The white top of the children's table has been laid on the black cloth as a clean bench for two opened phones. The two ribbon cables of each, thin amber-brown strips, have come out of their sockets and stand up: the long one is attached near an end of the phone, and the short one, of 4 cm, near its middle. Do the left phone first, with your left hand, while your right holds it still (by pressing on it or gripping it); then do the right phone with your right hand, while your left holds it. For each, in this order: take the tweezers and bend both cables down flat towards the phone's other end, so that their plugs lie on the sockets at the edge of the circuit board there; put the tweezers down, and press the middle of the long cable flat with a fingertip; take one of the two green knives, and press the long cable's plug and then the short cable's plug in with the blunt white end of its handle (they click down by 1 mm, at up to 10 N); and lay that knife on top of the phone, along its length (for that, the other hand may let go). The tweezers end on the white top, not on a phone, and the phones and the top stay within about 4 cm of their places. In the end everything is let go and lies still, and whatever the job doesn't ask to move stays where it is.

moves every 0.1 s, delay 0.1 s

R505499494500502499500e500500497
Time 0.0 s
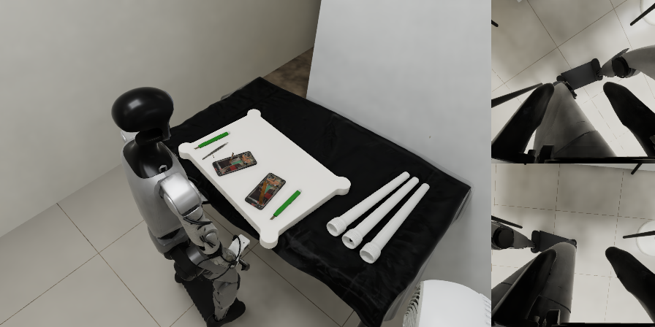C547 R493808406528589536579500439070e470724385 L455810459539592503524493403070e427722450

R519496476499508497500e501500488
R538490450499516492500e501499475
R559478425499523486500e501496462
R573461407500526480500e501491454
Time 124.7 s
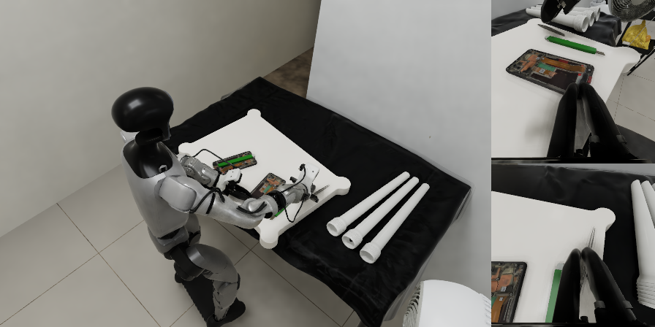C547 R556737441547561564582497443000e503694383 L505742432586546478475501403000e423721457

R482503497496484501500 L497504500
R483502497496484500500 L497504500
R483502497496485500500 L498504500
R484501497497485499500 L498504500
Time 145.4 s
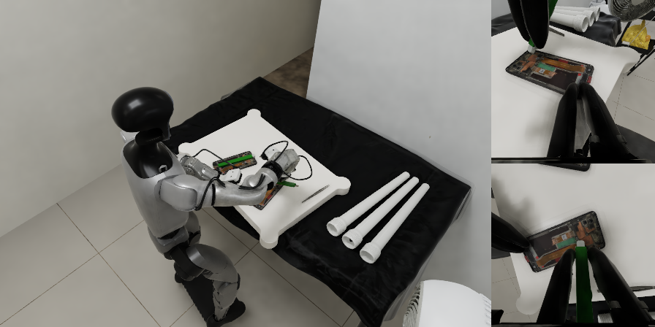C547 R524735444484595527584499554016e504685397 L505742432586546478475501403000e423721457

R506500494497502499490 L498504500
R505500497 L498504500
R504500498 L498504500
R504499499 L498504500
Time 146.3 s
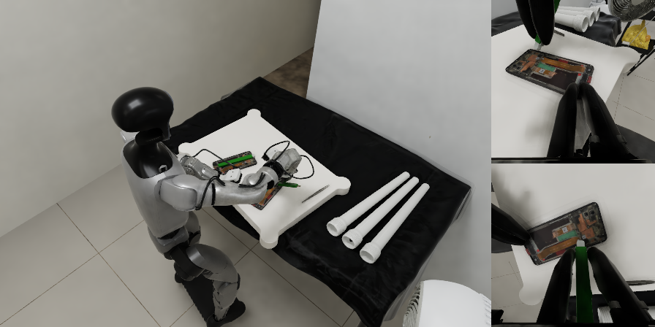C547 R526735442484596524584501554016e504685397 L505742432586546478475501403000e423721457

L498504500
L498504500
L498504500
L498504500
R500502499 L498504500
R500504499 L498504500
R499507498 L498504500
R499511497 L498504500
R499512498 L498504500
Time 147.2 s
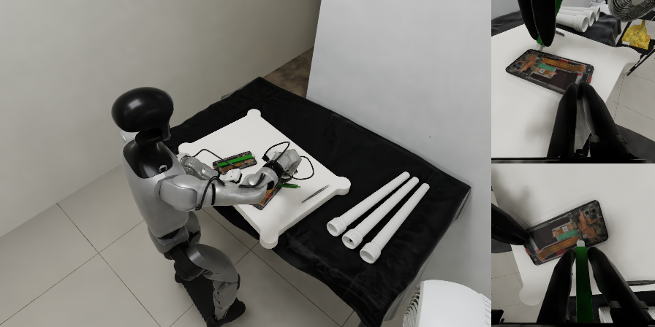C547 R526736442484596523584501553016e504685397 L505742432586546478475501403000e423721457

R499511499 L498504500
R499510499 L498504500
R500510499 L498504500
R500510499 L498504500
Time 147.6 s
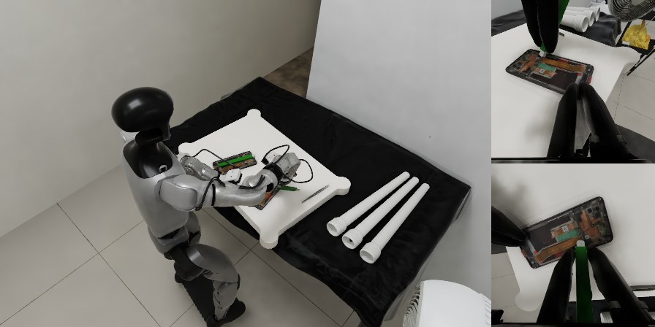C547 R525739441484596523584501554016e504687397 L505742432586546478475501403000e423721457

R500510499 L498504500
R499510499 L498504500
R498511499 L498504500
R499511498 L498504500
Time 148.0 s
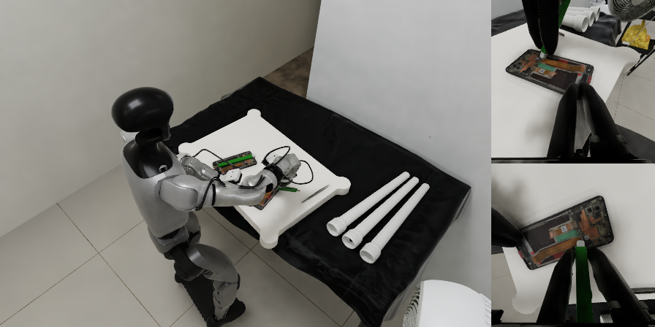C547 R526740442484596524584501554016e504687398 L505742432586546478475501403000e423721457

R499510498 L498504500
R498508498 L498504500
R498505498 L498504500
R498501498 L498504500
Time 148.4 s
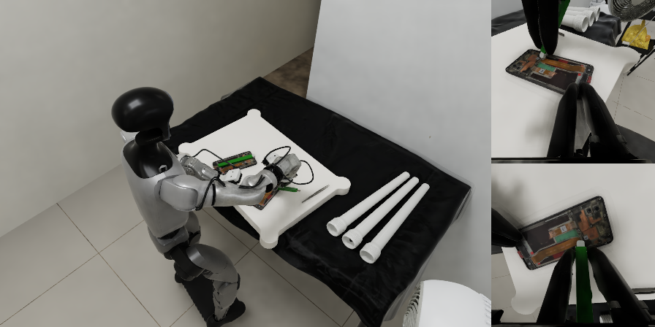C547 R526740442484596524584501555016e504687398 L505742432586546478475501403000e423721457

R498496498 L498504500
R496492499 L498504500
R493490503 L498504500
R490490506 L498504500
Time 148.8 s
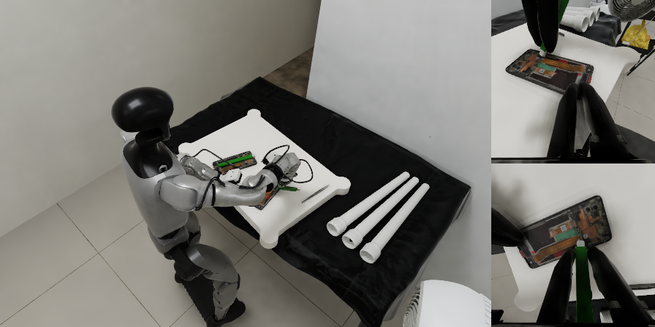C547 R526739442486596523585500553016e504686397 L505742432586546478475501403000e423721457

R488491507 L498504500
R488490508 L498504500
R487490509 L498504500
R489491508 L498504500
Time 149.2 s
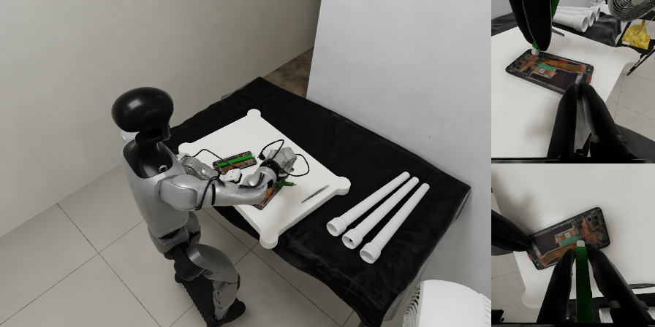C547 R523735444486596523585499553016e505685397 L505742432586546478475501403000e423721457

R489493507 L498504500
R492495505e501493501 L498504500
R493497504e501494501 L498504500
R495500501 L498504500
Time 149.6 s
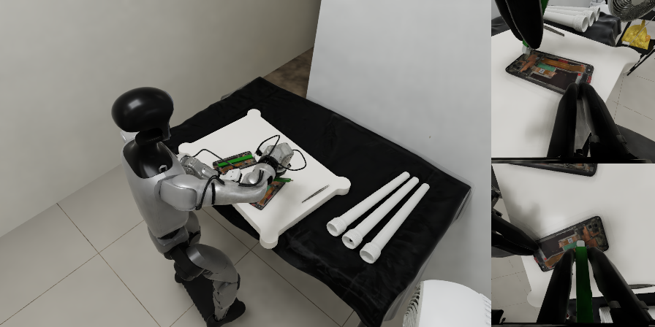C547 R520733446486596523584500554016e505683398 L505742432586546478475501403000e423721457

R496502500 L498504500
R498501500 L498504500
R498500501 L498504500
L498504500
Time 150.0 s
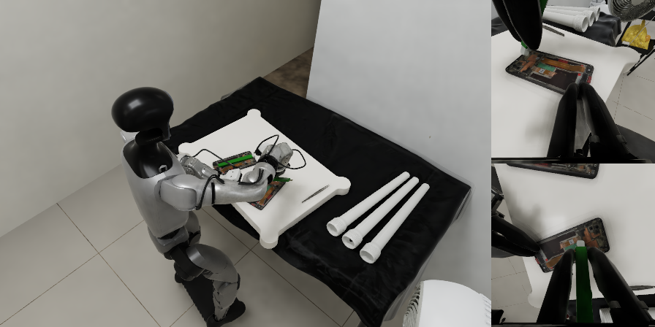C547 R520733446485596523584500554016e505682398 L505742432586546478475501403000e423721457

L498504500
L498504500
L498504500
L498504500
L498504500
L498504500
L498504500
L498504500
R500502500 L498504500
R500504500 L498504500
R500508500500499500490 L498504500
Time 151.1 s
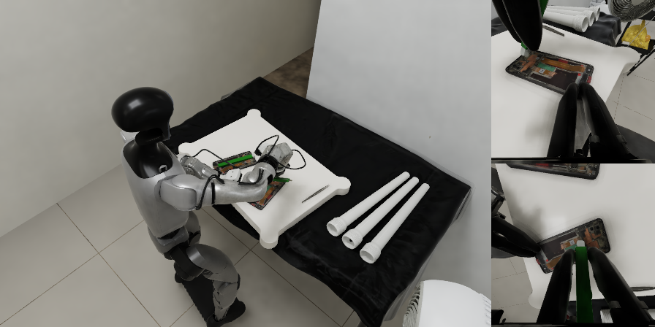C547 R519733446484596523584501554016e505683398 L505742432586546478475501403000e423721457

R501511500 L498504500
R502512500 L498504500
R503512499 L498504500
R502511499 L498504500
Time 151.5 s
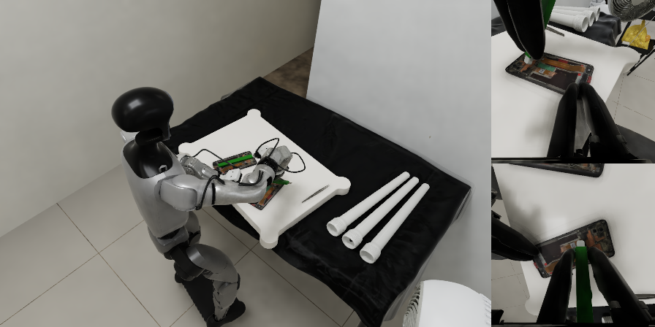C547 R519737446483596524584502555016e504685398 L505742432586546478475501403000e423721457

R502510498 L498504500
R503509498 L498504500
R503509499 L498504500
R503509499 L498504500
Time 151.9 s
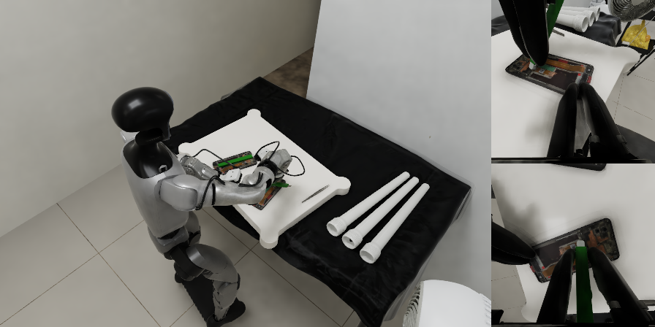C547 R519740446483596524584502555016e504686398 L505742432586546478475501403000e423721457

R502510499 L498504500
R502509498 L498504500
R501510497 L498504500
R501510497 L498504500
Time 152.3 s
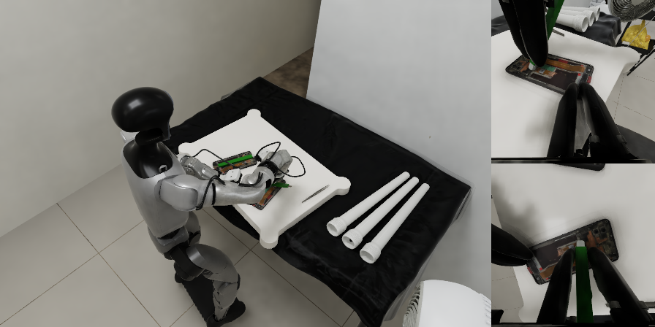C547 R519740447482595525584501555016e504687399 L505742432586546478475501403000e423721457

R501509497 L498504500
R501506497 L498504500
R501503497 L498504500
R501497497 L498504500
R502492496 L498504500
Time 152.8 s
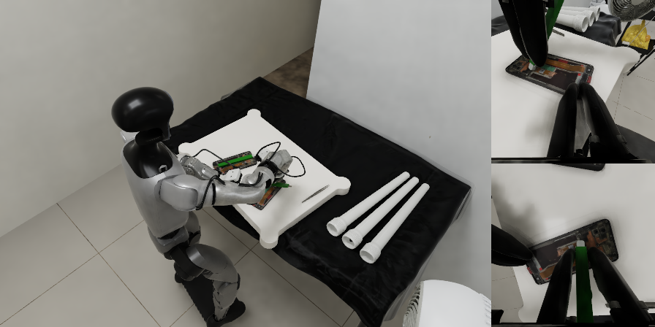C547 R519740447483595524584501555016e504686399 L505742432586546478475501403000e423721457

R502487496 L498504500
R501484499 L498504500
R500484500 L498504500
R500484500 L498504500
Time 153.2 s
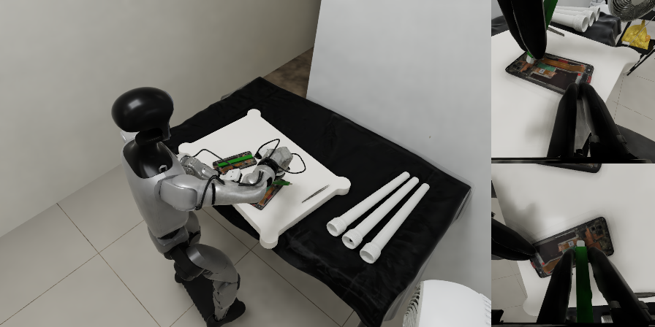C547 R520736446485596523584500554016e504684398 L505742432586546478475501403000e423721457

R500485499 L498504500
R500486500 L498504500
R500490500 L498504500
R500494501 L498504500
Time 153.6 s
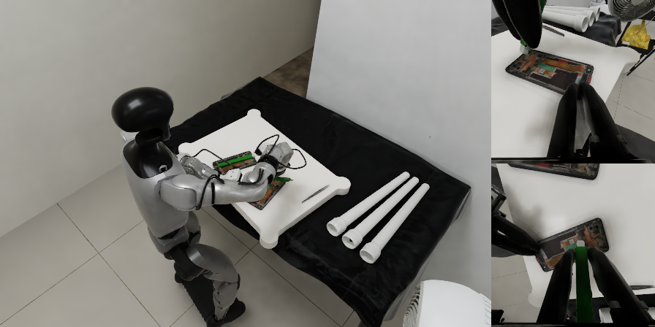C547 R520732446485596523584500554016e505682397 L505742432586546478475501403000e423721457

R500496500 L498504500
R500497501 L498504500
R500497501 L498504500
R501497501 L498504500
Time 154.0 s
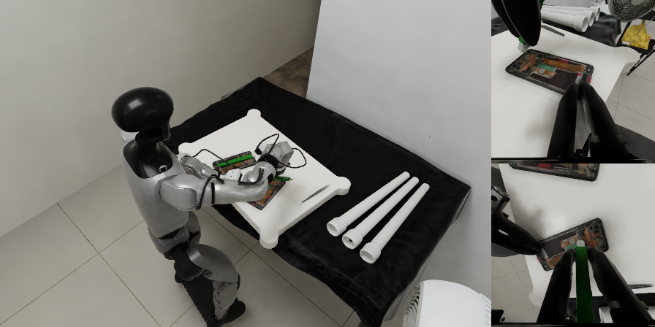C547 R520731446485596523584500554016e505681397 L505742432586546478475501403000e423721457

R500498501 L498504500
L498504500
L498504500
L498504500
L498504500
L498504500
L498504500
L498504500
L498504500
R501501500501503500490 L498502500
R501501501501506500490 L498500500
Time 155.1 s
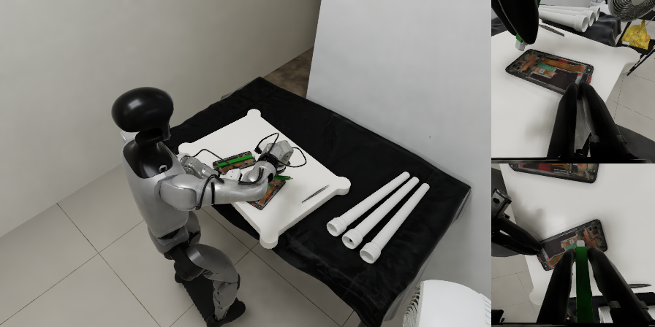C547 R520731446485596523584500554016e505681397 L505742432586546478475501403000e423721457

R501502502502512500490 L497496501
R502504502502517500490 L498491502
R502505502503521501490 L497488505
R503504502504523501490 L498484509
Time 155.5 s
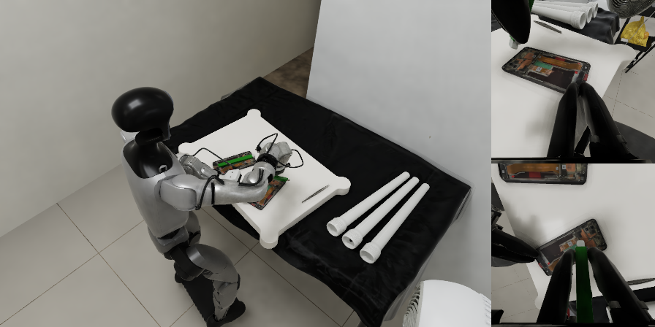C547 R520731447488595527591499541016e505682397 L503742431584549477473500404000e422721458

R502504503504523501490 L498482512499498496500
R502503503505523501490 L499480514499498495500
R503504503506523502490 L500477514499498494500
R502503504507523502490 L501475514498498493500
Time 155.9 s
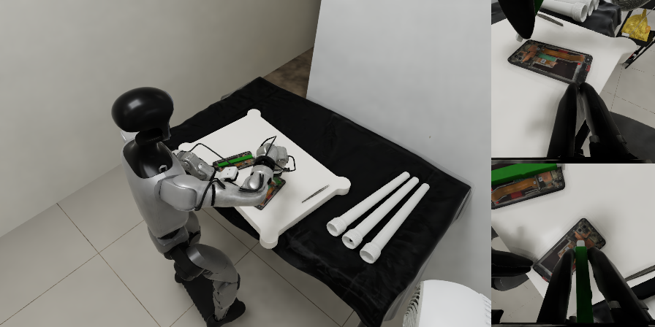C547 R521733448497593536599499511016e504687395 L499742434582553477473500404000e420720460

R503502505508522502490 L501475514498498493500
R503502505509521502490 L501475514499498493500
R504502505511521501490 L500476514499498493500
R504501506512520500490 L500476514499498494500
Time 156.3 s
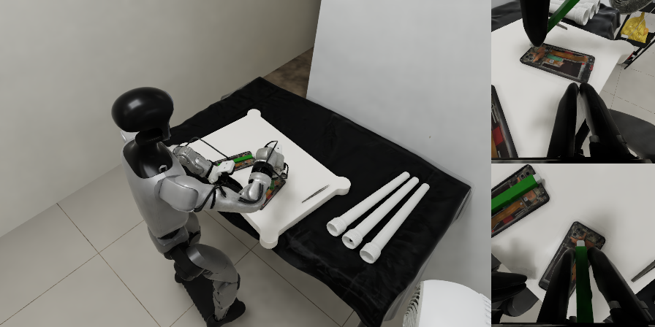C547 R522735449504590543599502487016e503693394 L497739437582552477473499404000e418719462

R505499507514519498490 L500476514499498494500
R507498507515518496490 L500475514499498493500
R507498507516517494490 L500476515499498493500
R508498507517516492490 L500476515499498493500
